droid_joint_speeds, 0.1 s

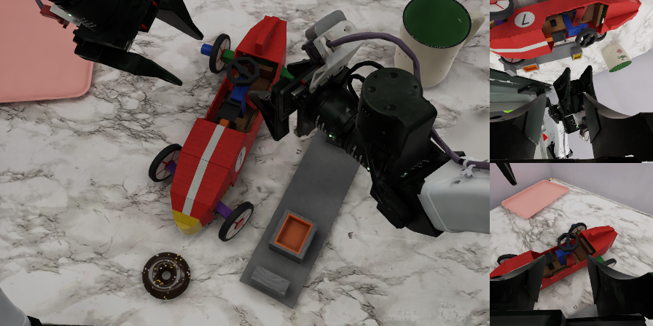R joints 39 99 40 54 -6 1, 367 1 154, 72 69 -9, 68 -73 -4, 64. L joints -15 109 108 -77 24 -79, 358 119 224, 9 -44 -89, 88 -38 27, 55. Camera 1 -1 697, 41 6 -91, 4 -100 -5

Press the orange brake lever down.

[0.00, 0.00, 0.00, 0.00, 0.00, 0.00, 0.27, 0.00, 0.00, 0.00, 0.00, 0.00, 0.00, 0.37]
